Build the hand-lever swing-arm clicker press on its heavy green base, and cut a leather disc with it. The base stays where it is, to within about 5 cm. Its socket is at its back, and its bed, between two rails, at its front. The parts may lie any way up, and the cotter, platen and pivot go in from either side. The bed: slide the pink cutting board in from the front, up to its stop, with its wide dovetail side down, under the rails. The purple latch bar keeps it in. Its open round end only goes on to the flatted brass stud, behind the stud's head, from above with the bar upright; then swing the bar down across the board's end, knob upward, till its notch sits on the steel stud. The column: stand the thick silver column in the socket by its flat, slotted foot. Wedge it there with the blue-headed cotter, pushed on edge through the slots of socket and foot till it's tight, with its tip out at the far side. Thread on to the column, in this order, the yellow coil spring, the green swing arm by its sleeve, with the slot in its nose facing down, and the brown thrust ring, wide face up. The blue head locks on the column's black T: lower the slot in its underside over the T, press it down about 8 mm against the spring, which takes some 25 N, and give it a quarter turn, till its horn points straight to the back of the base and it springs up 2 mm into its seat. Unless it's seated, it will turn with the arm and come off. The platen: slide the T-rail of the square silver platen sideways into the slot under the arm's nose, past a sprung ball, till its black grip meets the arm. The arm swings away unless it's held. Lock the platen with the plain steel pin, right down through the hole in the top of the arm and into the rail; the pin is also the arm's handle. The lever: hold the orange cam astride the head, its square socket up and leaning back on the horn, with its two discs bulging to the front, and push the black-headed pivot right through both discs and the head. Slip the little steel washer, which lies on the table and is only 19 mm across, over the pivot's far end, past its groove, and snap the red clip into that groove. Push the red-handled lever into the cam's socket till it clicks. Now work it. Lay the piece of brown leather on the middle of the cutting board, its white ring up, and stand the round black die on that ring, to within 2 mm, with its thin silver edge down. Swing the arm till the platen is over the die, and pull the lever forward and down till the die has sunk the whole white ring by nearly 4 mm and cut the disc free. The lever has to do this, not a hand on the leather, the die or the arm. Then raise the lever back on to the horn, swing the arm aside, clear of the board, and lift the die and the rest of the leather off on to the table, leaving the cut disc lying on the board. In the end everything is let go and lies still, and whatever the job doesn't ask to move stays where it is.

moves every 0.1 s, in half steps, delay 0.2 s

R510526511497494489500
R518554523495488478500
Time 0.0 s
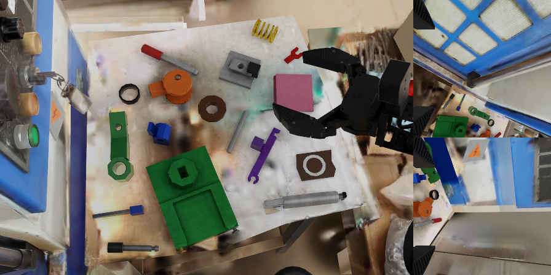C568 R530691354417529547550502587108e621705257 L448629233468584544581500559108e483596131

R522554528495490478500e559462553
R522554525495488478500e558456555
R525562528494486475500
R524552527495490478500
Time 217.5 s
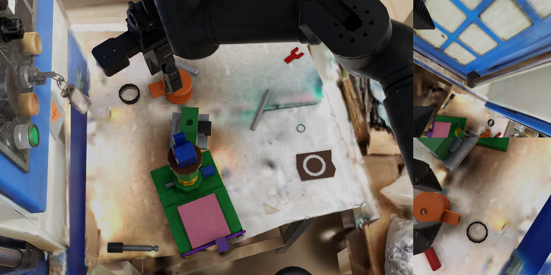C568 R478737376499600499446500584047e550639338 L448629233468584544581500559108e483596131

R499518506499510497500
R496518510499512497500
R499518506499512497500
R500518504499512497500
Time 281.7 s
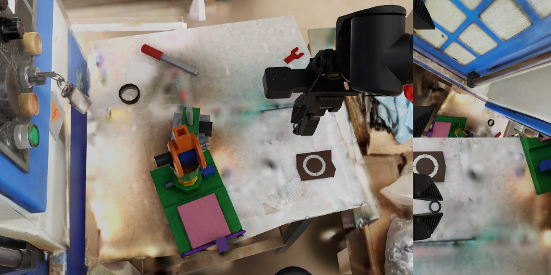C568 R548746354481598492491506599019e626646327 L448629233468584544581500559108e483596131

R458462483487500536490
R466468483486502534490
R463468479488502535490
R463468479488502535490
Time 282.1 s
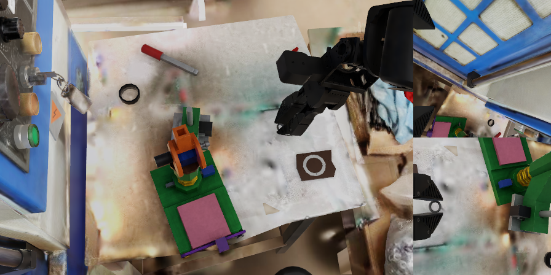C568 R538738350456588483488513598019e633644320 L448629233468584544581500559108e483596131

R465470480486500534490e510490488
R465470480486500534490e506490494
R467470482486502534490
R465470480485502535490
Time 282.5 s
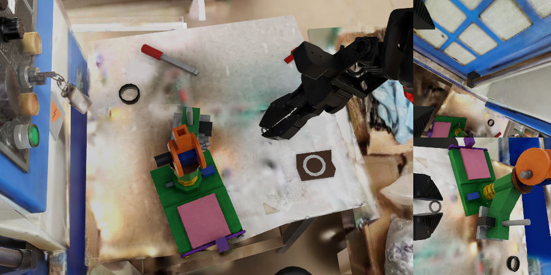C568 R529731345434571475483519597019e636644317 L448629233468584544581500559108e483596131

R466476479486500534490
R464474478486500534490
R464472475486500534490
R464476475486500534490
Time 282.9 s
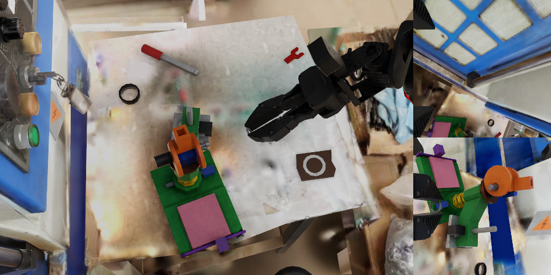C568 R520723341418548470478523595019e635645319 L448629233468584544581500559108e483596131

R462476474486498534490
R464476475484498533490
R464476475484500533490
R463478472486500534490
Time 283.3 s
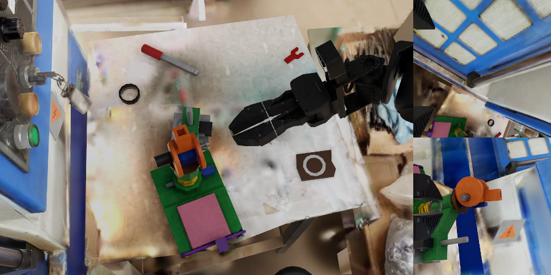C568 R512715337408521466472525592019e629650324 L448629233468584544581500559108e483596131

R463478469486498534490
R479492480491498518490
R495506490
hold
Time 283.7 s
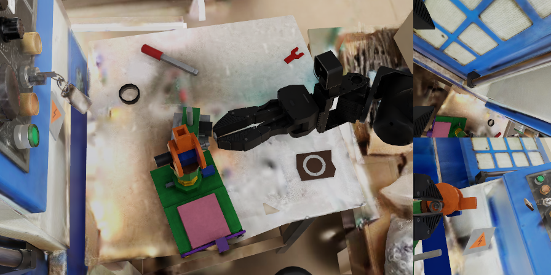C568 R505710332406498465466527590019e620655330 L448629233468584544581500559108e483596131

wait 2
R496500500
R494502499
R492502497
R492502497
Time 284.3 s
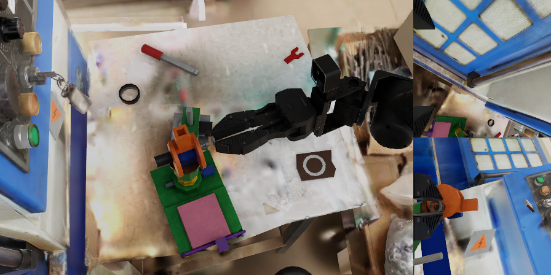C568 R505711332406498465466527590019e619656331 L448629233468584544581500559108e483596131

R490500496
R490500496
R489498495
R489498495
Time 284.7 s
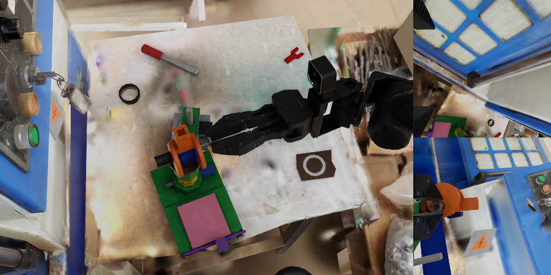C568 R503711332406498465466527590019e618656331 L448629233468584544581500559108e483596131

R489496495
R487496494
R492496495
R495496497
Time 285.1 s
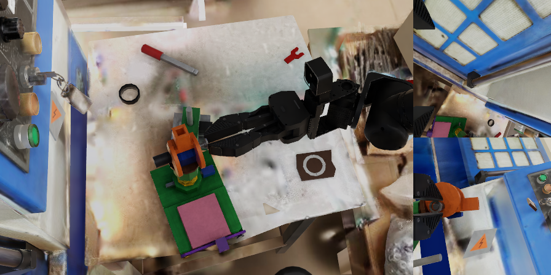C568 R501711331406499466467527590019e617657332 L448629233468584544581500559108e483596131

R497498498
R496498500
R496498500
hold
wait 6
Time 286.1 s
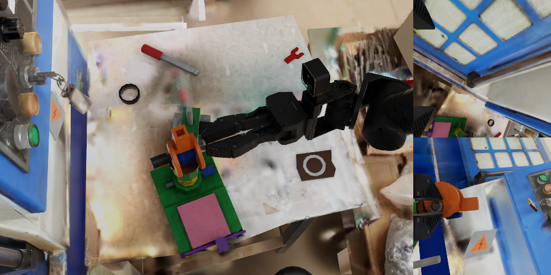C568 R501711331406498465466527590019e617657332 L448629233468584544581500559108e483596131

R500498500501500498490
R502496501
R502494501
R500494500498498499490
R498494499
R496494500
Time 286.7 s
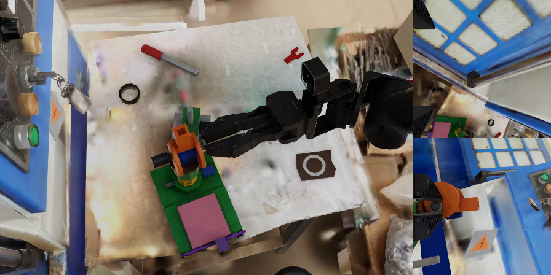C568 R501711331406500465466528590019e617656332 L448629233468584544581500559108e483596131

R496496500
R494496499
R494494499
R494494499
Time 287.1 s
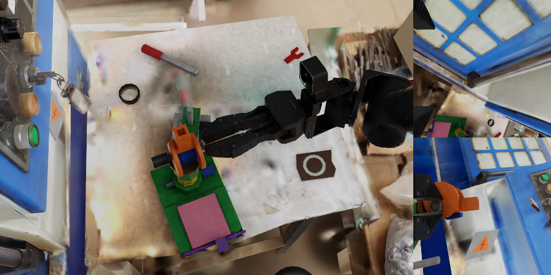C568 R500711331407500464466528590019e617656332 L448629233468584544581500559108e483596131

R494496499
R493496496
R497496498
R498494499
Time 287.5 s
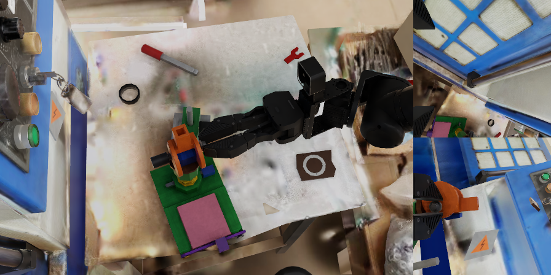C568 R499711331407500464466528590019e617656332 L448629233468584544581500559108e483596131

R498494499
R498494499
R498496499
R498496499
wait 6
R501498503
hold
R502498501
R502496501
